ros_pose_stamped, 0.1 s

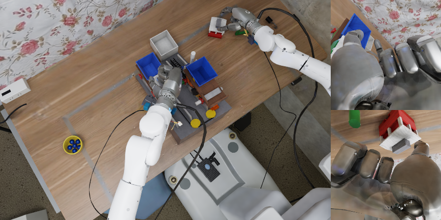R 690 -353 91, 37 33 -87, -67 74 0, 64, tips -70 -125 238, -67 -202 239, -29 -143 139, -8 -143 134, 11 -149 126. L 589 88 303, 91 13 -39, 18 -98 10, 29, tips -64 147 220, -63 186 222, -33 153 124, -12 156 120, 8 161 112. Camera 275 271 1205, 20 -14 -97, -58 -81 0
right_pose: {position: {x: 0.6902, y: -0.3527, z: 0.0908}, orientation: {x: -0.347, y: 0.901, z: 0.092, w: 0.243}}
right_gripper: {position: 0.0637}
right_thumb: {thumb_x: -0.0699, thumb_y: -0.1251, thumb_z: 0.2381}
right_index: {index_x: -0.0670, index_y: -0.2025, index_z: 0.2385}
right_middle: {middle_x: -0.0291, middle_y: -0.1428, middle_z: 0.1389}
right_ring: {ring_x: -0.0083, ring_y: -0.1434, ring_z: 0.1342}
right_little: {little_x: 0.0114, little_y: -0.1489, little_z: 0.1260}
left_pose: {position: {x: 0.5888, y: 0.0879, z: 0.3035}, orientation: {x: -0.828, y: -0.102, z: -0.551, w: 0.009}}
left_gripper: {position: 0.0291}
left_thumb: {thumb_x: -0.0645, thumb_y: 0.1474, thumb_z: 0.2203}
left_index: {index_x: -0.0635, index_y: 0.1864, index_z: 0.2218}
left_middle: {middle_x: -0.0329, middle_y: 0.1534, middle_z: 0.1238}
left_ring: {ring_x: -0.0115, ring_y: 0.1557, ring_z: 0.1196}
left_little: {little_x: 0.0081, little_y: 0.1613, little_z: 0.1124}

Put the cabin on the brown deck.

right_pose: {position: {x: 0.6938, y: -0.3518, z: 0.0779}, orientation: {x: -0.347, y: 0.901, z: 0.091, w: 0.243}}
right_gripper: {position: 0.0622}
left_pose: {position: {x: 0.5888, y: 0.0881, z: 0.3034}, orientation: {x: -0.828, y: -0.102, z: -0.551, w: 0.009}}
left_gripper: {position: 0.0314}
left_thumb: {thumb_x: -0.0643, thumb_y: 0.1477, thumb_z: 0.2202}
left_index: {index_x: -0.0632, index_y: 0.1857, index_z: 0.2217}
left_middle: {middle_x: -0.0330, middle_y: 0.1535, middle_z: 0.1236}
